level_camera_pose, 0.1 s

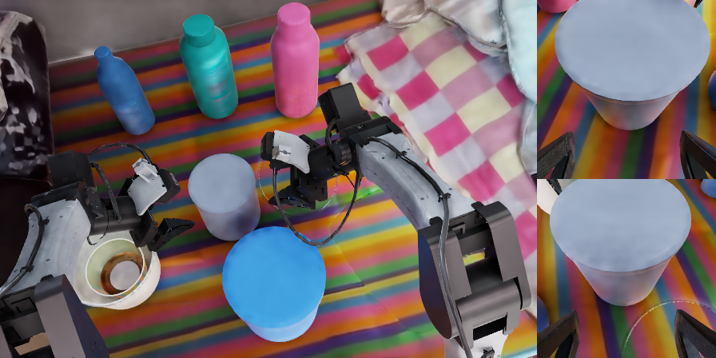R -40 749 398, -78 63 2, 3 -1 100, 70. L -217 754 357, 66 64 39, 50 1 -87, 76. Camera 880, -6 88 47, 100 7 0
R490687349422563502503499600070 L446689339566564539550501413076

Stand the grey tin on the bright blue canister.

R488691350424565502504502600069 L446691340566565537550499414076
